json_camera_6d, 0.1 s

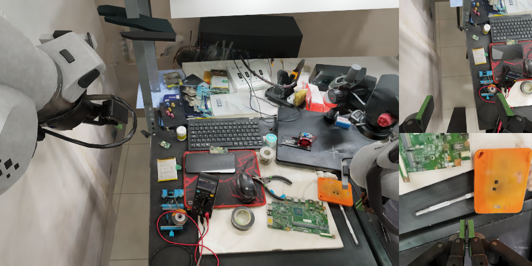R 472 211 787, -1 64 77, 24 -74 63, 7. L -200 -17 524, 2 19 98, 100 -1 -2, 91. Camera 795, 1 -64 -77
{"right": {"position": [0.472, 0.211, 0.787], "rotation": [-0.970, -0.191, 0.148, 0.242, -0.741, 0.626], "gripper": 0.007}, "left": {"position": [-0.200, -0.017, 0.524], "rotation": [-0.008, -0.981, 0.193, 1.000, -0.012, -0.020], "gripper": 0.091}}

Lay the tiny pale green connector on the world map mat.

{"right": {"position": [0.490, 0.217, 0.794], "rotation": [-0.989, -0.118, 0.089, 0.148, -0.756, 0.637], "gripper": 0.000}, "left": {"position": [-0.200, -0.017, 0.524], "rotation": [-0.008, -0.981, 0.193, 1.000, -0.012, -0.020], "gripper": 0.091}}
